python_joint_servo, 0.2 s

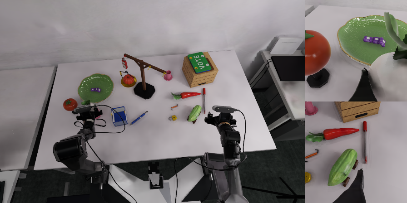R joints -12 35 -32 1 42 -2, 205 -338 210, 74 -14 -65, -18 -98 1, 68. L joints 12 88 -20 -1 -41 0, 361 365 107, 90 18 -40, 18 -98 -2, 53. Camera -148 1 1034, 49 -1 -87, -7 -100 -3
right.servo_j([-0.213, 0.607, -0.551, 0.020, 0.727, -0.031])
right.gripper.move(0.068)
left.servo_j([0.212, 1.532, -0.350, -0.014, -0.716, 0.008])
left.gripper.move(0.053)

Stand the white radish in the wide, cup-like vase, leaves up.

left.servo_j([0.212, 1.532, -0.333, 0.001, -0.730, 0.001])
left.gripper.move(0.013)
